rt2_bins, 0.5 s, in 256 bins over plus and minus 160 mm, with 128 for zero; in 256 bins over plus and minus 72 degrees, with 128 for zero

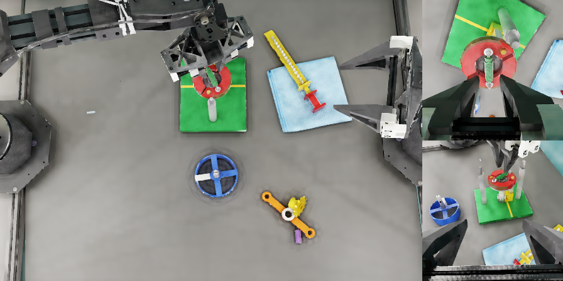R 49 -220 227, 17 92 -36, 98 -19 0, 62. L 118 1 148, -2 -3 -100, 41 -91 2, 22. Camera -152 -14 805, 20 2 -98, -1 -100 -3

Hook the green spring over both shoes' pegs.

0 128 128 128 128 128 128 3 127 130 121 129 128 128 168
